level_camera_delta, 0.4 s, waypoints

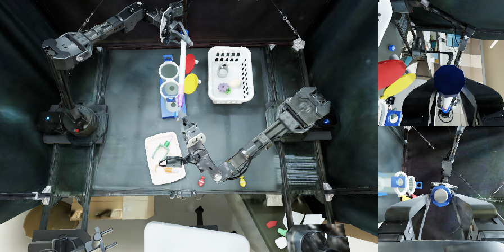R -27 679 239, -52 7 85, -3 -100 6, 34. L -8 694 526, 82 10 -56, 13 -99 3, 14. Camera 1021, 0 96 29, 100 0 0

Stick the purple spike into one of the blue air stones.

R503482522498505505467 L501500524500501500486
